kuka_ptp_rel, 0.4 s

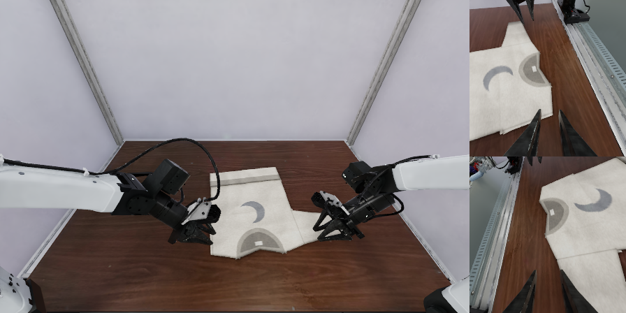R joints 12 93 46 -44 -49 -70, 208 -227 69, -17 72 -67, 96 -2 -28, 34. L joints -44 95 49 -13 40 45, 185 70 88, -16 -74 -66, -98 20 1, 26. Camera -79 6 575, 77 0 -63, 0 -100 0

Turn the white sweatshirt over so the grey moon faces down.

R: PTP_REL {A1 5.94, A2 7.46, A3 2.68, A4 2.70, A5 -0.63, A6 -13.71}
R: GRIP(26.4)
L: PTP_REL {A1 -2.56, A2 4.15, A3 -2.25, A4 9.34, A5 -1.76, A6 -4.10}
